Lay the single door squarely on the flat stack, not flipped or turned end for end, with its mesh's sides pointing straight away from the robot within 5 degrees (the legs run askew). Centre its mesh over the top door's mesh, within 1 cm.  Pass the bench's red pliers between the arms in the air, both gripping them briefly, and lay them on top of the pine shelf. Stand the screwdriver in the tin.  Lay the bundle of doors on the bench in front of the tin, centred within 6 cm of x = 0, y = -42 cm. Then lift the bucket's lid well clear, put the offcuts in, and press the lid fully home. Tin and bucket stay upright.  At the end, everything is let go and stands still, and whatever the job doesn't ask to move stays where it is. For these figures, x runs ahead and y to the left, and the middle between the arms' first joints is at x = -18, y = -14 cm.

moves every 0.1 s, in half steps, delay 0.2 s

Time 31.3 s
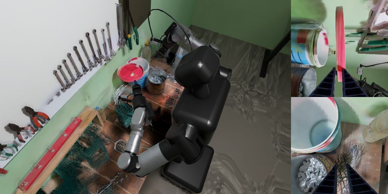C559 R519736490446583512525502597019e608697458 L481718417476513596497401512014e482709283

R417494466502472517490
R417504466501472515490
R418508468499470516490
R441532481498482510490
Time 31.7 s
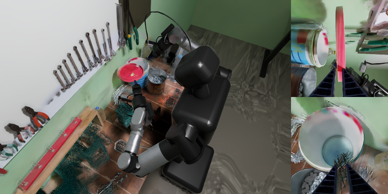C559 R503734482434575500500500600019e603702458 L481718417476513596497401512014e482709283

R462550492
R475562495500500496490
R476562497501498493490
R469560496501498488490
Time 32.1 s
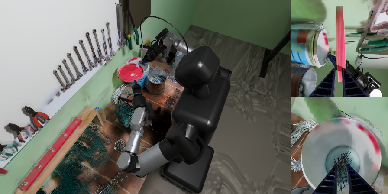C559 R492742479430571493490500599019e595706456 L481718417476513596497401512014e482709283

R461560495501500484490
R459556494502500486490
R461558495502500486490
R462560497501500488490
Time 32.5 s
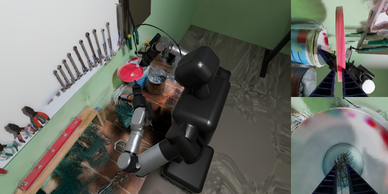C559 R485755478437577493489500599019e585708455 L481718417476513596497401512014e482709283

R462560497500500491490
R470556498500500491490
R474548498501500493490
R479540499
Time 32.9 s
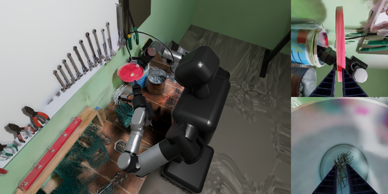C559 R477768477444582494489500599019e573709452 L481718417476513596497401512014e482709283

R486536498501502497490
R489532501
R488532499499500498490
R489532501
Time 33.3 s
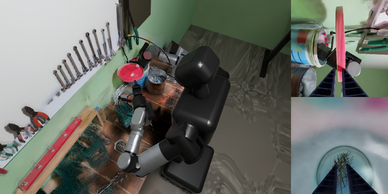C559 R474777476446584495490500599019e566709449 L481718417476513596497401512014e482709283

R491530500501500497490
R496516500
hold
hold
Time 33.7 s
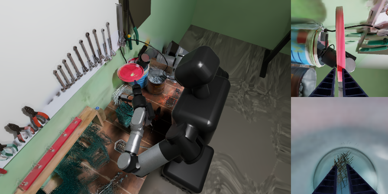C559 R472783476447585495489500599019e561709446 L481718417476513596497401512014e482709283

hold
R498498501500500500516
R498500501500500500516
R500500500500500500511
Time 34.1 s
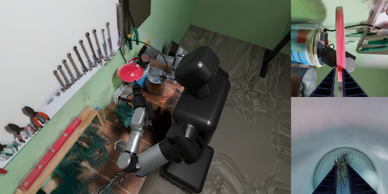C559 R471783476447585495489500599021e561709446 L481718417476513596497401512014e482709283

hold
hold
hold
hold
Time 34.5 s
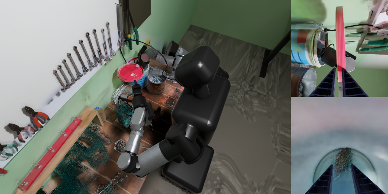C559 R471783476447585495489499599034e561708446 L481718417476513596497401512014e482709283

R507480501
R514458502499500503500
R513444504
R517444503
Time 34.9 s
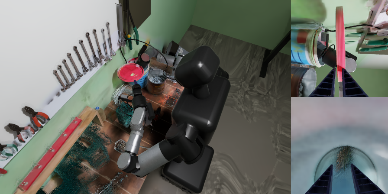C559 R473780476447585495490500599034e563708447 L481718417476513596497401512014e482709283

R524436503499500507500
R531428504499500512500
R539424507500500513500
R540422504501498515500
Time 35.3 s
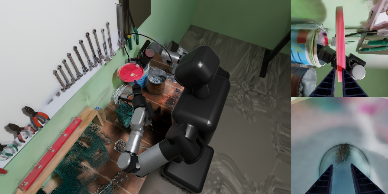C559 R478768477444583494490500599034e572708451 L481718417476513596497401512014e482709283

R546424506500498518500
R547424505498500521500
R558432508498500514500
R564438510500500509500
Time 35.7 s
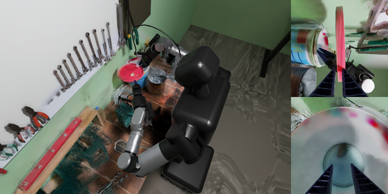C559 R487752478435576493489500599034e588707455 L481718417476513596497401512014e482709283

R574452523509498500466
R583466531517494494466
R580478538520490490481 L510508520
R577486541523490488500 L521514541
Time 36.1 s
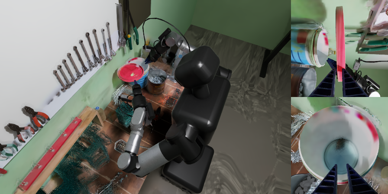C559 R501741481433574494488497599010e602704456 L481718417476513596497401512014e483710284

R558490533518492491500 L531520561
R539492523512494494500 L534524570
R517496511505498497500 L535526572498500501490
R505498504 L534526570
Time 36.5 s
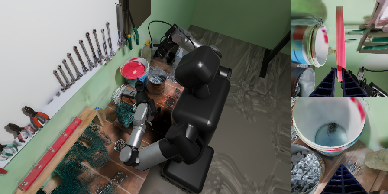C559 R515739488439579500480484597000e610699457 L486721427476512596496401512014e484715294

L527528570496500502490e539536568
L520530566e543532561
L504528556
L496528549
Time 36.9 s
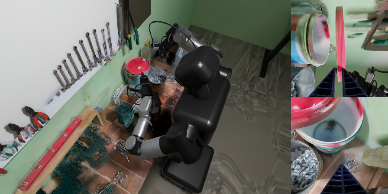C559 R517739489439579501480483596000e612698457 L493727442476514596497401513014e490721309

L488528547
L485530546
L486526539
L489522531
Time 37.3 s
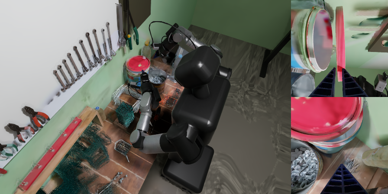C559 R517739489439579501480483596000e612698457 L493733453476514596497401513014e496724318

L493510517
L496502505
hold
hold
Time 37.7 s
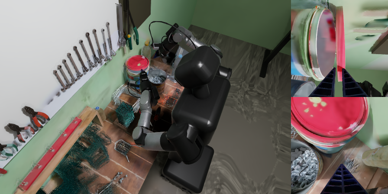C559 R517739489439579501480483596000e612698457 L492736458476514596497401514014e499724323

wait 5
L497510504
L496520506
L499526503
L500524500
L501520497
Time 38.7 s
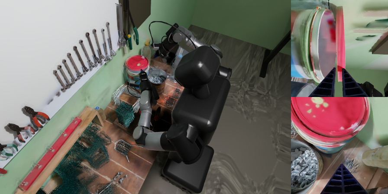C559 R517739489439579501480483596000e612698457 L491738458476514596498401513014e500725324

L502516495
L503512492502500499490
L504508491504500498490
L503512492506500499490
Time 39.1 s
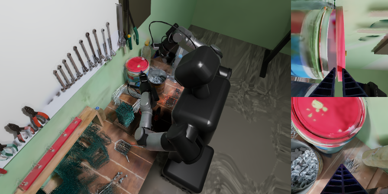C559 R517739489439579501480483596000e612698457 L491741458476513596498401513014e502727323

L501512493507500501490e523518493
L501518493506498499490e527516495
L503516496505500502490
L501520497504500500490
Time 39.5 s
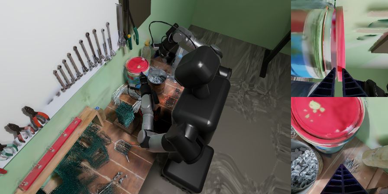C559 R517739489439579501480483596000e612698457 L491743456476508597498400508014e507730321

L499518498506500499490
L499516498
L498516496
L498514496
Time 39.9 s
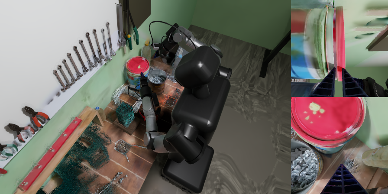C559 R517739489439579501480483596000e612698457 L492744456477503597500400503014e515734321

L498514496
L498514496
L498514496
L498514496
L498514496
L498514496
L498514496
L498514496
L498514496
L498514496
L499514494
L500514491
L501512493
hold
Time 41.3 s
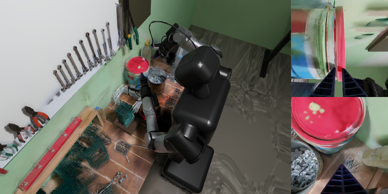C559 R517739489439579501480483596000e612698457 L492745456476503597499400503014e516734321

hold
hold
L502502499500500500514
L502502499500500500507
hold
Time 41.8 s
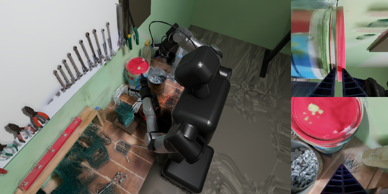C559 R517739489439579501480483596000e612698457 L492746455476504597499400504015e516734321

hold
hold
hold
hold
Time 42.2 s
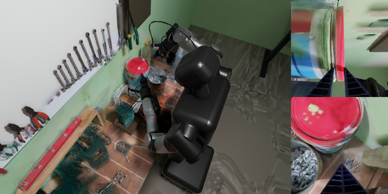C559 R517739489439579501480483596000e611698457 L492746455476504597499400504020e516735320

R475500490509496500500 L502498490
R448500482517492498500 L505498479
R423500468524486499500 L510498468
R412502464529486499500 L514496461
R409504459528486497500 L511496461
R412502460526486498500 L512496462
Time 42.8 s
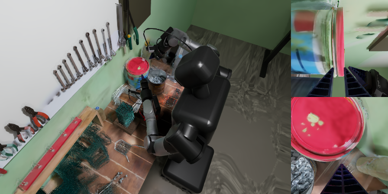C559 R506739486440580510474469592000e605699459 L493746450476504597499400504020e515735315

R429506467518488500500 L509496478
R448510473511492499500 L506498495e487496493
R460516482
R467520483
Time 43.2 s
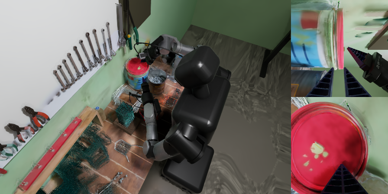C559 R490740480440578518467456583000e592701459 L494746444476504597499400504020e513736309

R481520489
R492516493
R498516496
R501520497
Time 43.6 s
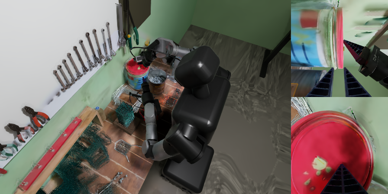C559 R485744478440578518466454582000e587703458 L495746444476504597499400504020e512736309

R504518495
R506516495
R504512495
R504512495
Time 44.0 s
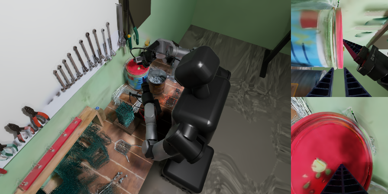C559 R484745478439577519467454582000e588704457 L495746444476504597499400504020e512736309

R504512495
R503506496
R503506496
R503506496
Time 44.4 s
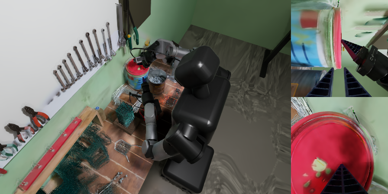C559 R484745478439577519467454582000e588704457 L495746444476504597499400504020e511735309

R503506496
R503506496
R503506496
R503506496
R503506496
R503506496
R503506496
R508490494 L505500484487498493500
R513474491 L512502467478496487500
R519464481499500498500 L530494449468498485500
R520456469497500499500 L539496435459496476500
R533462445493498495500 L540490430455496478500
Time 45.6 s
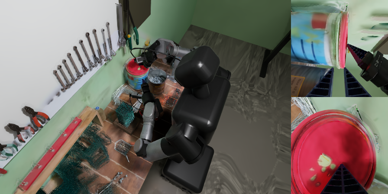C559 R487744475442579518465456583000e589703458 L495747439473518595490402516020e499728307

R543466431492496493500 L540490428457496477500e462460508
R544476424493496490500 L534490426456496475500e476470515
R544484419493496490500 L528490427457492473500
R539500413491494491500 L524486425463486472500
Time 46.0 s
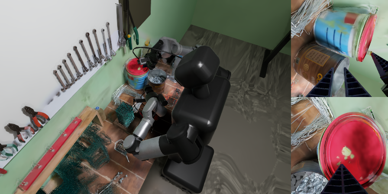C559 R496739463447584512462464585000e591700459 L502749422476555580470417548020e486717307

R538514411490496489500e500482509 L524490420468478469500
R536528408489496488500e496478509 L523494418469474466500
R533528411492494488500 L523496418469474466500
R531536408492494488500 L521494418470472468500
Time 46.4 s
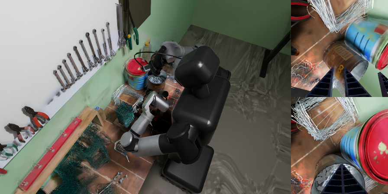C559 R506742444456590503458476587000e590700460 L508749404483581557446444563020e483713311

R527538408490494489500 L520496416471472465500
R522544412490480489540e483496502 L514500417471472465500e485484479
R518546417490466489540e487488505 L505500417469470466500e477474469
R518552426490454489534 L486502415481480472522
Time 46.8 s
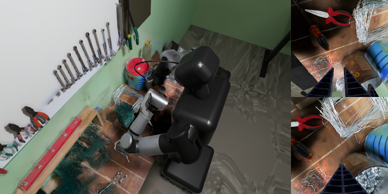C559 R513751425465593494451487586006e587703458 L513749385497594533423477559020e483713309

R511556425489448492515 L475506412494488476522
R508562428490446489500 L462510405508496480512
R507564427490444489500 L448510407518502486500e528456308
R504566433488448490500 L437514408519502488500e547440316
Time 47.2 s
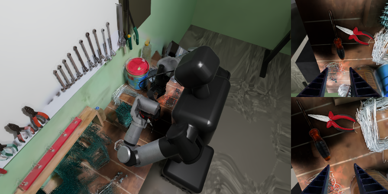C559 R517763408479595477423498564045e583705456 L510750366514596523414500551041e482709292

R506568436490448489500 L432514411519504488500
R507574452495472496500 L438514422516500487500
R507580461 L443512433512498489500
R510564472 L459508451510498493500
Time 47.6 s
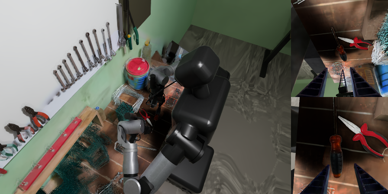C559 R520779394497594465405508530046e575712450 L498752347524590536417500556042e491700258

R506544481 L470506468507496496500
R497520495 L484502486
R497502499 L492500497
R492496502 L498500501
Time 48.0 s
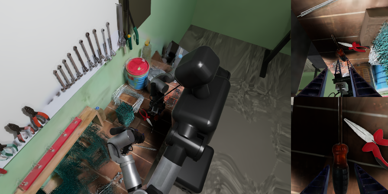C559 R522791388498594465405509529046e576717446 L491754338528587541417500556042e499697249

R492496502
R492496502
R492496502
R492496502
R494496501
R496498502
hold
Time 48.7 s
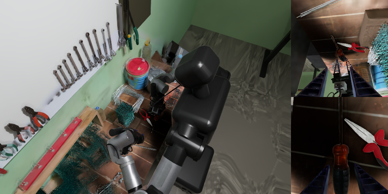C559 R522791388498594465405509529046e576718446 L491754338528587542417500556042e499697249

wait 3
R502516499500504500500
R504532500500508500500
R510538493499506498500
R507534487
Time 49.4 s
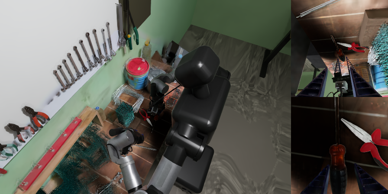C559 R521793389496594465405507531046e577718445 L491754338528586542417500556042e499697249

R504530487
R505528488
R505518493501500497464
R507508496501500497464
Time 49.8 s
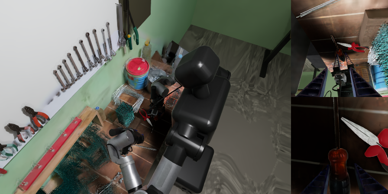C559 R521799387495594465406507533046e578721443 L491754338528586542417500556042e499697249

R504502498499500498477
R504502498499500498477
R504502498499500498477
R504502498
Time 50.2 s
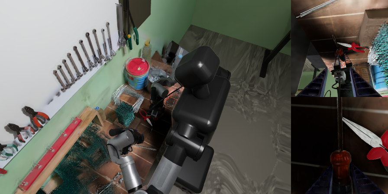C559 R522800386496594465406508533034e578721442 L491754338528586542417500556042e499697249

R504502498
R504502498
R504502498
R504502498
R504502498
R504502498
R504502498
R504502498
R504502498
R504502498
R504502498
R504502498
R503476501
R500452504
R492430515500502504490
R496424522502506504490
